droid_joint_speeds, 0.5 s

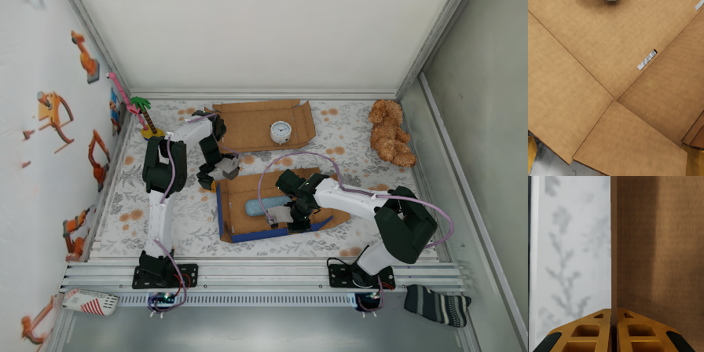R joints 49 88 51 -49 -15 -50, 143 -89 49, -15 23 -96, 98 15 -12, 2. L joints -19 134 106 -86 21 110, 322 146 35, -46 -24 -85, -77 58 25, 93. Camera -179 -1 946, 50 0 -87, 0 -100 0

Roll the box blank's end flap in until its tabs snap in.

[0.01, -0.01, 0.00, 0.00, 0.02, 0.01, 1.00, 0.00, 0.00, 0.00, 0.00, 0.00, 0.00, 0.01]
